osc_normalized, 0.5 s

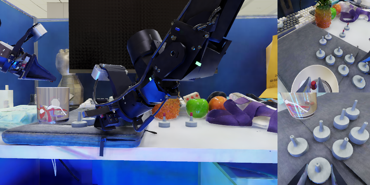R 407 58 33, 61 62 -49, 71 -70 0, 33. L 483 204 137, 54 -74 -41, -80 -60 2, 11. Camera -25 -14 116, 100 -1 -3, -1 -100 0

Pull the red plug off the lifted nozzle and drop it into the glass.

[-0.035, -0.066, 0.105, -0.004, 0.015, -0.007, 0.00, -0.055, -0.015, 0.114, 0.000, 0.003, -0.008, 0.49]
